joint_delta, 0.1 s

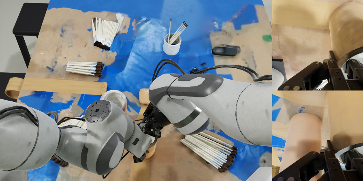R joints 53 -12 -20 -161 70 150 -128, 297 -24 131, -6 59 -81, -99 -11 -1, 16. L joints -73 -15 12 -168 -42 171 64, 217 -39 125, 4 -36 -93, 99 10 0, 15. Camera -60 -23 993, 51 3 -86, 5 -100 0

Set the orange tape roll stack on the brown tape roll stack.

R488463506489443498560485 L550455467493565465441485
